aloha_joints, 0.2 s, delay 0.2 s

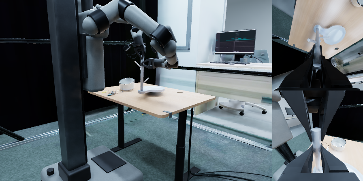R joints -32 53 -51 -96 49 -22 -83, 349 -37 233, -44 90 -9, 90 44 0, 20. L joints -87 32 -77 -108 -70 -62 -24, 349 -37 274, 14 -21 -97, 83 55 1, 20. Camera -503 -929 316, 65 73 -21, 75 -67 0
[-1.514, 0.552, -1.339, -1.893, -1.222, -1.074, -0.423, 0.22, -0.552, 0.918, -0.890, -1.670, 0.848, -0.390, -1.456, 0.22]

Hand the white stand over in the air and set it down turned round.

[-1.577, 0.585, -1.320, -1.904, -1.159, -1.102, -0.415, 0.40, -0.546, 0.920, -0.887, -1.674, 0.847, -0.392, -1.453, 0.00]
